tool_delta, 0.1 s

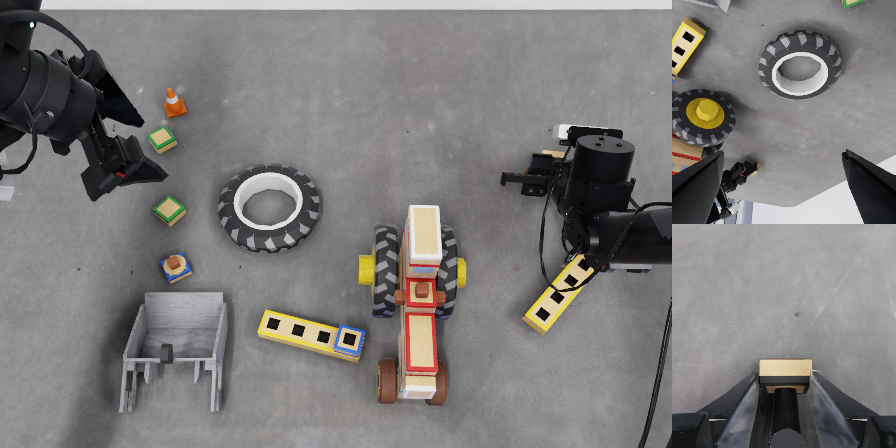R 321 691 519, 8 53 84, 100 0 -9, 31. L -182 465 366, 46 86 23, -46 1 89, 74. Camera 716, 1 86 51, 100 -1 0

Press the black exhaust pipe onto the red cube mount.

R500500500500500500469 L500500500500500500501
